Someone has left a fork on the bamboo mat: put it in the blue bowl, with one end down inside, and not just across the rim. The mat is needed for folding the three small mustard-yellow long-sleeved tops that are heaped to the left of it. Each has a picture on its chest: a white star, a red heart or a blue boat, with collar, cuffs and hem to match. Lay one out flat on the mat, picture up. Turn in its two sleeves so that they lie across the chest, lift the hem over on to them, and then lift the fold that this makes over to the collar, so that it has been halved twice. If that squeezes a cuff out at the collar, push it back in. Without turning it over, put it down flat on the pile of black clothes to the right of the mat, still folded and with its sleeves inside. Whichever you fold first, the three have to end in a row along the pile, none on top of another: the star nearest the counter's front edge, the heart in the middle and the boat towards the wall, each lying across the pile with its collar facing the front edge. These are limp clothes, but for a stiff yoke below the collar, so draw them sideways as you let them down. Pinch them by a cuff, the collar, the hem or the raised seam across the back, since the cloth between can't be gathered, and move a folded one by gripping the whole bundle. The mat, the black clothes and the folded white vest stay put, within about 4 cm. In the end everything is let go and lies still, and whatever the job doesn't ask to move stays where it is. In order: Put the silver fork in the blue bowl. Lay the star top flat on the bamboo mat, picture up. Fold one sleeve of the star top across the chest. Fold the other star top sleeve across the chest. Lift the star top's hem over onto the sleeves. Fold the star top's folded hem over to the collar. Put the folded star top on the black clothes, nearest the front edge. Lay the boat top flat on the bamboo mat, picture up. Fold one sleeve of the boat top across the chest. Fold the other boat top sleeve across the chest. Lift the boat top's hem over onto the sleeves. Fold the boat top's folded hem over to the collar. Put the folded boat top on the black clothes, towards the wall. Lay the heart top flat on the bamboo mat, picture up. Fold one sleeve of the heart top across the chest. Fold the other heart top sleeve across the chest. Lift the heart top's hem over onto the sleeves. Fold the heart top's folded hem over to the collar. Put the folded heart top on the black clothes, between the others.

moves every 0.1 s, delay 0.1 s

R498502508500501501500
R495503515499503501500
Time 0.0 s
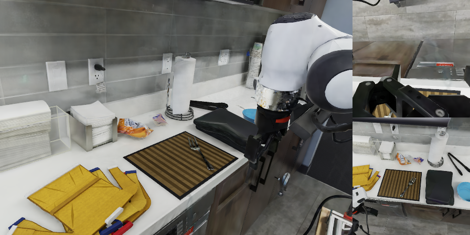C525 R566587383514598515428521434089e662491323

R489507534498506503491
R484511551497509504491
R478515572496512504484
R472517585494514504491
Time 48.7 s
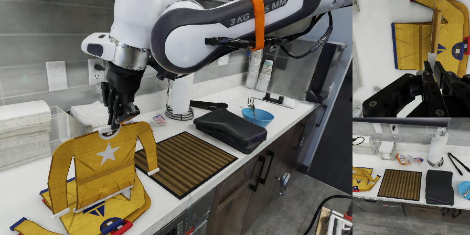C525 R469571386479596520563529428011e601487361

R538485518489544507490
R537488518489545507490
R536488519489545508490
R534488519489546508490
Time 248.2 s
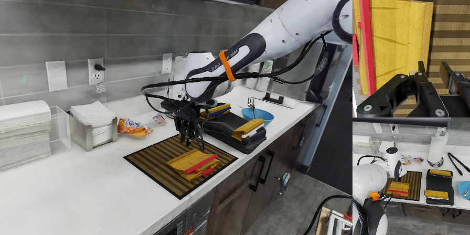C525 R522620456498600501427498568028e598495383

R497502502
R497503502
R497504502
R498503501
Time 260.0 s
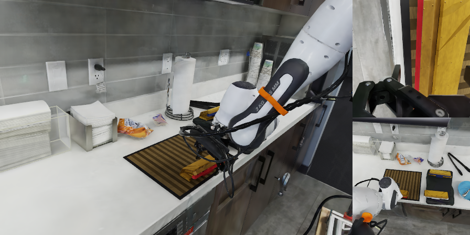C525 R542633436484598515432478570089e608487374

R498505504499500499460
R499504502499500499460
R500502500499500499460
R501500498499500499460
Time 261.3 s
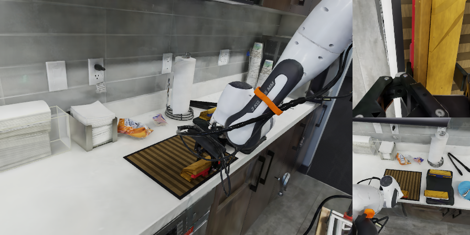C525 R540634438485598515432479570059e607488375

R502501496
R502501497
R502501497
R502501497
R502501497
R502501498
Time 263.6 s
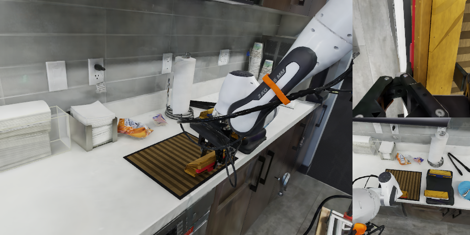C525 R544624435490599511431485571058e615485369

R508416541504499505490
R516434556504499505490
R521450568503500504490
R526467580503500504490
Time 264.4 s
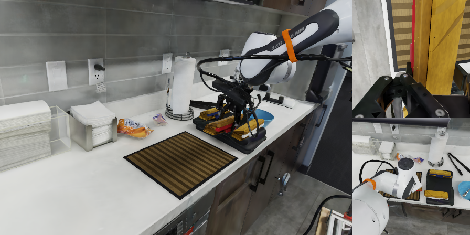C525 R560599462486598511432482572058e626482365

R531492604504499501490
R531492605504499501490
R533492605504499500490
R530492600505499500490
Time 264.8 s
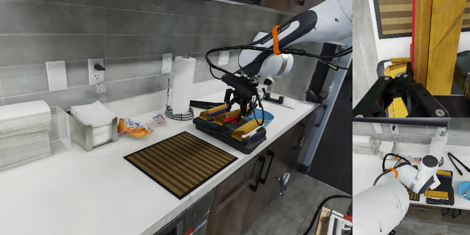C525 R571599484485598511433482572058e620485376

R527492593505499500490
R518498577505499500490
R511503563505499500490
R504510548505499500490
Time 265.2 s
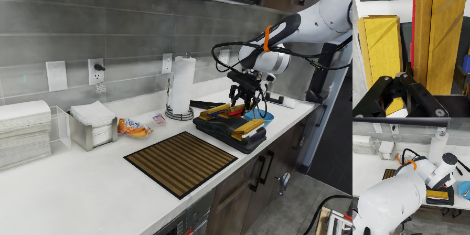C525 R580601503485598510433482572058e616491388

R499515539505499500490
R497517534505499500490
R497518533506499500490
R498516534507499500490
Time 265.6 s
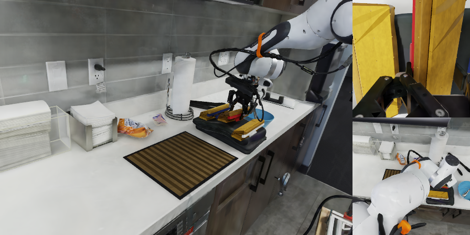C525 R580609506486599508433484572058e612495394

R498515534508499500490
R499513534508499501490
R499511533508499501490
R500504532508500501490
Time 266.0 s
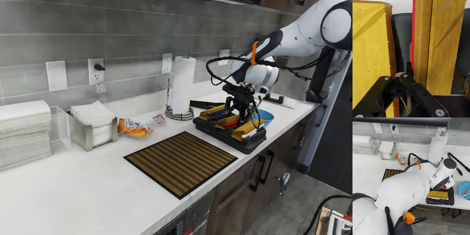C525 R579616507486599508432485572058e610498397

R500499530507500501490
R500499530507500500490
R500499530507499500490
R500499530507499500514
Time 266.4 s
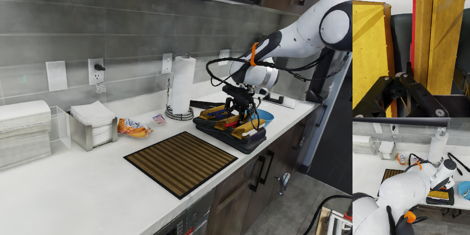C525 R579617508485599508433484572058e610499398

R501498529507499500514
R501499526506500500514
R501498518504500500508
R500495510
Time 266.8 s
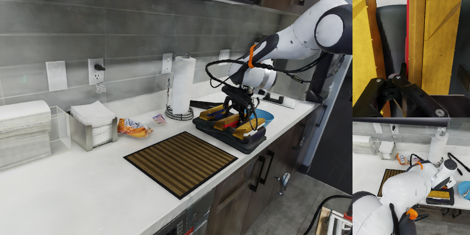C525 R579618513486598513432481571072e609501400

R499493503
R499492499
R500494496
R501496495
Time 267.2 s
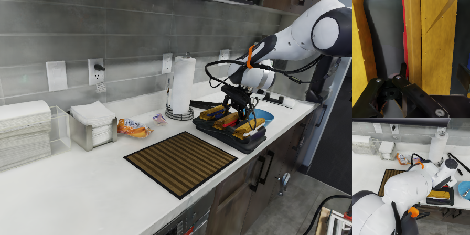C525 R579618516485598515432479570072e608502401

R501497494
R501497494
R502497494
R502499493
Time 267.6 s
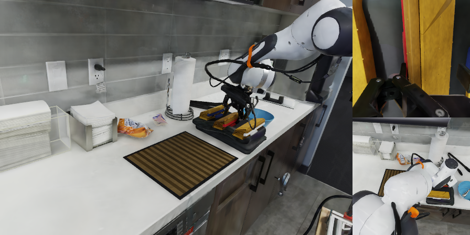C525 R578617517485598515432479570072e609502401

R502500494
R501501495
R501501497
hold
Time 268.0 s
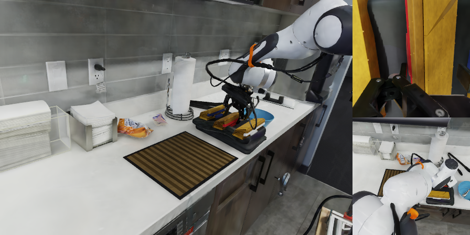C525 R579617515485598515432479571072e609501400

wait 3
R500491500
R501482499
R503466497
R505453496
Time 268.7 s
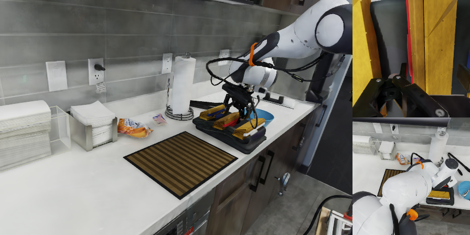C525 R579615514484598514432479571072e610500399

R507446494
R508444493
R502453486498501495505
R496463480495502492505
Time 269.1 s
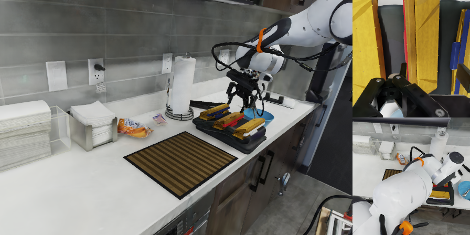C525 R580600513483598513431478569073e613495394

R486472472492502488511
R478477468490503486508
R479482474491503486510
R483486482493503488500
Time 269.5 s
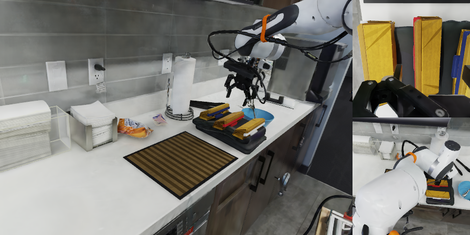C525 R575590502490599504429490570086e614491388

R494492494497503491500
R501496503499504493500
R505499508501504494500
R506500510501504495500
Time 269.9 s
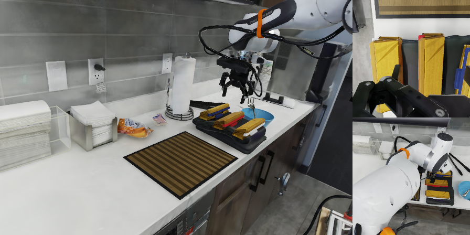C525 R571587496495600498428498570089e613491387

R505500511502503495500
R504500510502503495500
R502501510501502496500
R500502507501502497500
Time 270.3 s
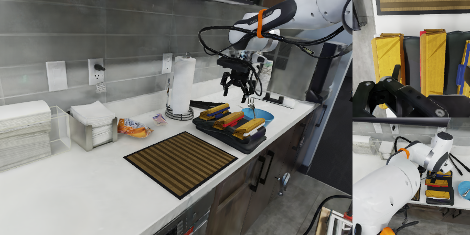C525 R572587497498600499430499571089e613491387

R499503506
R499503503
hold
hold
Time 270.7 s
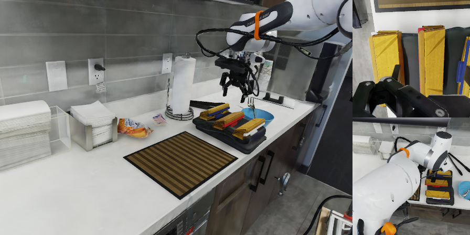C525 R572588499500600500431501572089e611492388

hold
R501498499
R500498499
R500499498
R500499498
R500499498
R500499498
R500499498
R500499498
R500499498
R500499498
R500500498
R500501498
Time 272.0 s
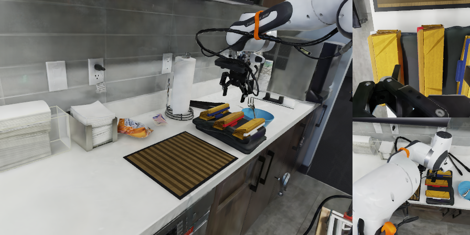C525 R572587499500600500431500572089e611492388

R500501498
R500501498
R500501498
hold
hold
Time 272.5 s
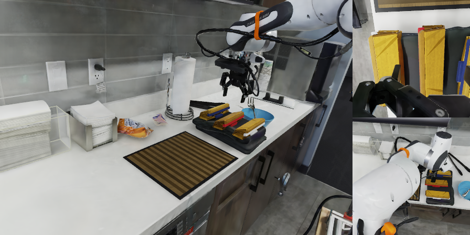C525 R572587499500600500431500572089e611492388

done
